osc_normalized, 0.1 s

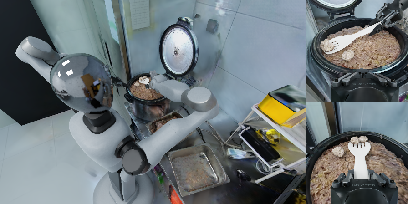R 497 211 303, 35 65 -67, 90 -44 4, 34. L 387 344 289, 62 -49 -60, -63 -78 -1, 0. Camera -105 -402 1019, 50 47 -73, 68 -73 0

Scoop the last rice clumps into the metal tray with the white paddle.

[0.026, -0.009, -0.014, 0.014, -0.006, 0.019, 1.00, 0.000, 0.000, 0.000, 0.000, 0.000, 0.000, 1.00]
